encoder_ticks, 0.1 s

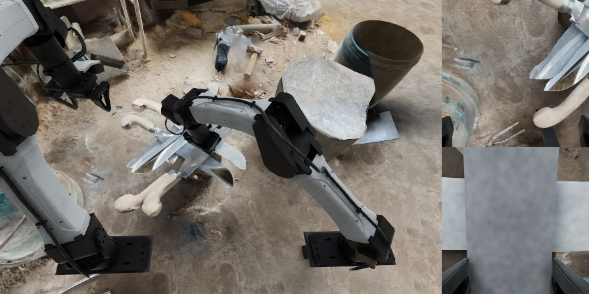R joints 52 153 126 -65 14 88, 336 65 196, 17 -16 -97, -59 -80 3, 59. L joints 14 119 105 -81 2 22, 371 386 361, -6 -6 -100, -14 -99 7, 97. Camera -23 45 820, 49 -4 -87, -3 -100 3
2640,3786,3486,1308,2203,3054,59,2209,3398,3248,1125,2074,2303,97

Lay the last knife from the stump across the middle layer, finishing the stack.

2651,3797,3497,1294,2262,3073,18,2209,3398,3248,1125,2074,2303,98
